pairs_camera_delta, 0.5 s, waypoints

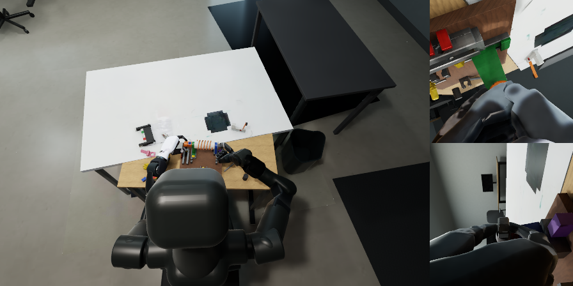R 31 7 1163, -42 -77 48, -1 53 85, 11, tips -22 112 161, -23 144 179, -27 98 112, -46 102 113, -63 103 107. L -156 7 1161, 87 6 49, 3 -100 8, 29, tips 47 108 158, 49 161 162, 42 111 102, 62 113 95, 77 117 89. Camera 1125, 2 -47 -88

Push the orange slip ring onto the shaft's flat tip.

R: position x=-1 y=+1 z=+0 rotation rx=-0.1 ry=-0.4 rz=-0.4 grip=-11 thumb thumb_x=+0 thumb_y=+0 thumb_z=+0 | L: position x=+6 y=+1 z=+2 rotation rx=+0.2 ry=+3.6 rz=+0.4 grip=-29 thumb thumb_x=+0 thumb_y=+0 thumb_z=+0 index index_x=+0 index_y=-1 index_z=+0 ring ring_x=+0 ring_y=+0 ring_z=+0
